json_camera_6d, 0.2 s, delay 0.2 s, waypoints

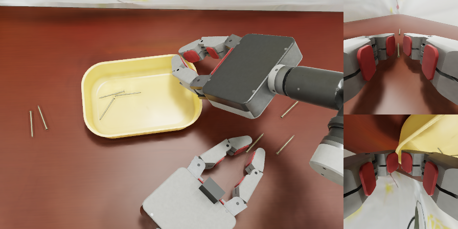R 19 -120 774, -57 -24 79, -63 74 -23, 9. L 169 69 751, 68 -56 47, 70 70 -17, 21. Camera 769, 3 -27 -96
{"right": {"position": [0.019, -0.120, 0.774], "rotation": [0.532, 0.625, 0.572, -0.630, 0.743, -0.226], "gripper": 0.009}, "left": {"position": [0.169, 0.069, 0.751], "rotation": [0.232, -0.446, -0.865, 0.696, 0.697, -0.173], "gripper": 0.021}}

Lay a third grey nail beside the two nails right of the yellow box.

{"right": {"position": [0.019, -0.120, 0.773], "rotation": [0.529, 0.626, 0.572, -0.631, 0.742, -0.228], "gripper": 0.009}, "left": {"position": [0.169, 0.070, 0.755], "rotation": [0.222, -0.432, -0.874, 0.695, 0.699, -0.168], "gripper": 0.021}}
